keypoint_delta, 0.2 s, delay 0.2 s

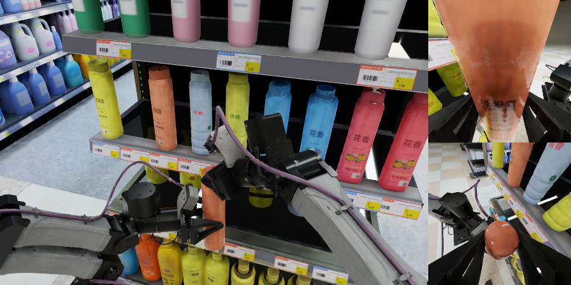R 0 429 527, -61 53 59, 67 -5 74, 48. L 4 562 530, 99 4 14, 14 -1 -99, 59. Camera 765, 0 55 84, 100 0 0

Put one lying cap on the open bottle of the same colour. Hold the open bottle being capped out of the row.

R476505483581507573533511496 L512490468482491621468493533
